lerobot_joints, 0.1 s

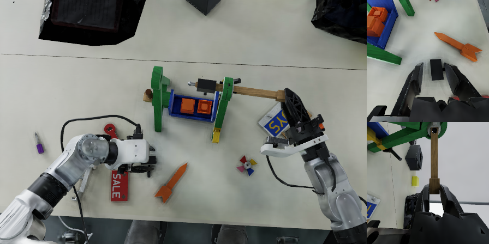R joints -20 -66 16 -13 -24 -3 1, 373 -161 192, 89 45 0, 0 0 100, 18. L joints -37 67 -49 0 -32 7 -54, 245 105 18, 4 -71 -70, -100 -6 1, 39. Camera 145 19 834, 24 2 -97, 10 -100 0
{"right_j1.pos": -20.4, "right_j2.pos": -65.7, "right_j3.pos": 16.1, "right_j4.pos": -13.4, "right_j5.pos": -24.3, "right_j6.pos": -2.8, "right_j7.pos": 0.6, "right_grip.pos": 22, "left_j1.pos": -37.5, "left_j2.pos": 67.1, "left_j3.pos": -48.9, "left_j4.pos": 0.1, "left_j5.pos": -31.7, "left_j6.pos": 6.6, "left_j7.pos": -54.4, "left_grip.pos": 48}

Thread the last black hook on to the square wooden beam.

{"right_j1.pos": -20.4, "right_j2.pos": -65.7, "right_j3.pos": 16.1, "right_j4.pos": -13.4, "right_j5.pos": -24.3, "right_j6.pos": -2.8, "right_j7.pos": 0.6, "right_grip.pos": 0, "left_j1.pos": -37.7, "left_j2.pos": 66.9, "left_j3.pos": -49.1, "left_j4.pos": 0.0, "left_j5.pos": -31.2, "left_j6.pos": 6.7, "left_j7.pos": -54.4, "left_grip.pos": 0}
